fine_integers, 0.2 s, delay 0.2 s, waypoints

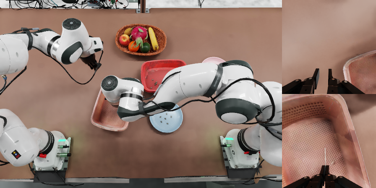R 201 144 60, 3 -2 -100, -47 -88 1, 4. L 405 291 158, 0 0 -100, -49 -87 0, 22. Camera -89 23 1049, 35 0 -94, -1 -100 0
20109,14442,6011,30325,-7642,489,416,40462,29075,15823,30356,-7995,50,2223

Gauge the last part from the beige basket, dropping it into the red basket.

19688,15592,3563,30332,-7963,26,0,40692,29065,15591,30437,-7928,44,2172
